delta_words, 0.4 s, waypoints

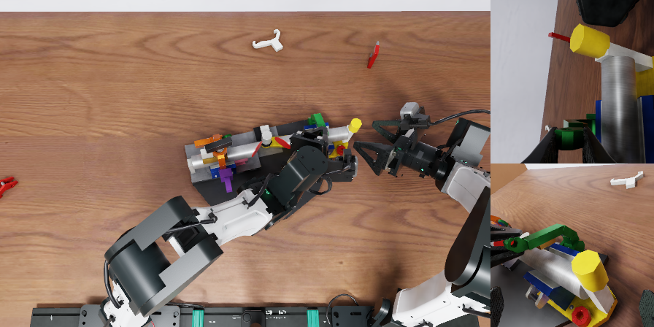R 262 796 333, -79 29 54, 61 41 68, 90. L 163 788 333, 48 38 79, 11 87 -48, 17. Camera 908, 0 95 32, 100 0 0

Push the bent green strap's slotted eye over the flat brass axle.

R right 0 tipaway 0 open 1 L right 2 down 12 near 9 tipaway 9 tipleft 3 close 17
